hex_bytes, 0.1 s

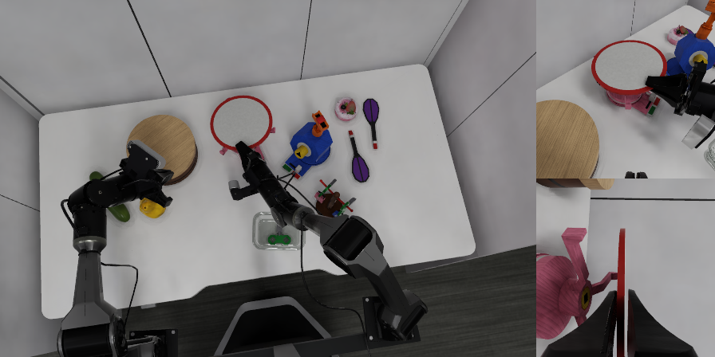R -72 1134 402, -53 14 83, -8 -99 12, 5. L -231 1000 288, 48 76 44, 74 -7 -67, 0. Camera 1257, 0 96 27, 100 0 0

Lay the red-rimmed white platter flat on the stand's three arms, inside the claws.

800800800800800800FFF800800800800800800FFF
